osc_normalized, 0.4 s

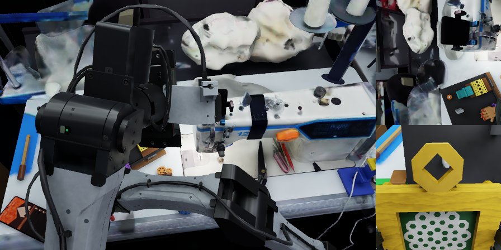R 289 325 121, 69 35 -63, 46 -89 1, 84. L 246 94 428, 66 -39 -64, -68 3 -73, 98. Camera -95 109 820, 58 -7 -81, -13 -99 0

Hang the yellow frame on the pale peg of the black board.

[0.043, 0.032, -0.036, 0.008, 0.005, 0.010, -0.42, 0.000, 0.000, 0.000, 0.000, 0.000, 0.000, -1.00]
